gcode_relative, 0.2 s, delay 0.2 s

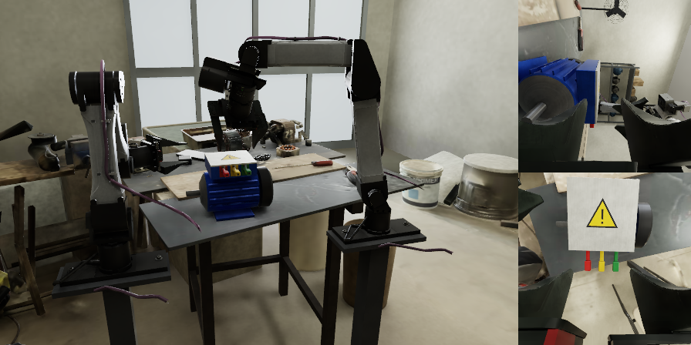R 187 4 227, 64 1 -77, 2 -100 0, 86. L 315 134 176, 41 -91 -2, 5 0 100, 50. Camera -779 217 484, 91 -26 -32, -27 -96 0

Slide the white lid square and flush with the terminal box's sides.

T1 G91 G1 X0.0 Y0.0 Z0.0 A0.0 B0.0 C0.0 S87.0
T2 G91 G1 X-0.2 Y-0.2 Z-0.6 A0.0 B0.0 C-0.1 S49.9
